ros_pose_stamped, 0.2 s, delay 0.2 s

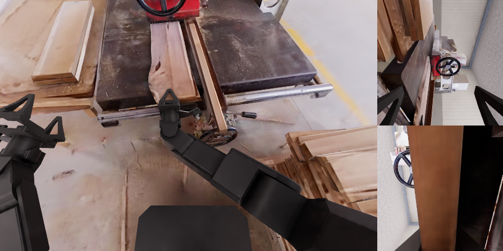R 621 94 14, 100 7 2, 2 2 -100, 22. L 480 413 110, 100 -3 1, -1 0 100, 99. Base. Camera 218 25 481, 50 0 -87, 0 -100 0
right_pose: {position: {x: 0.6214, y: 0.0939, z: 0.0141}, orientation: {x: -0.508, y: 0.481, z: -0.482, w: 0.527}}
right_gripper: {position: 0.0216}
left_pose: {position: {x: 0.4804, y: 0.4132, z: 0.1104}, orientation: {x: 0.508, y: 0.489, z: 0.493, w: 0.510}}
left_gripper: {position: 0.0988}
base: {forward: 0.0000, left: 0.0000, turn_left: 0.000}

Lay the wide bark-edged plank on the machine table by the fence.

right_pose: {position: {x: 0.6235, y: 0.0962, z: 0.0160}, orientation: {x: -0.511, y: 0.478, z: -0.482, w: 0.527}}
right_gripper: {position: 0.0396}
left_pose: {position: {x: 0.4805, y: 0.4132, z: 0.1103}, orientation: {x: 0.508, y: 0.489, z: 0.493, w: 0.509}}
left_gripper: {position: 0.0999}
